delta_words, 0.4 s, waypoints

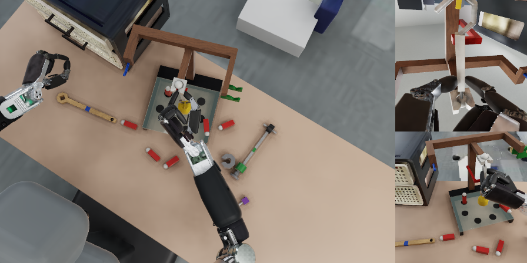R -30 899 316, -1 -25 97, -100 8 1, 9, tips 23 33 157, 9 51 147, -2 34 79, -16 33 80, -26 24 71. L -369 1002 449, 46 58 67, -28 -63 73, 0, tips -24 39 155, -10 47 144, 2 34 81, 17 32 80, 27 23 72. Camera 1097, 1 97 23, 100 -1 0

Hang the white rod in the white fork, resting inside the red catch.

R right 10 up 6 away 11 tipaway 15 ccw 1 tipright 12 close 9t500500500 L right 0 tipaway 0 close 1t500499500i500499500
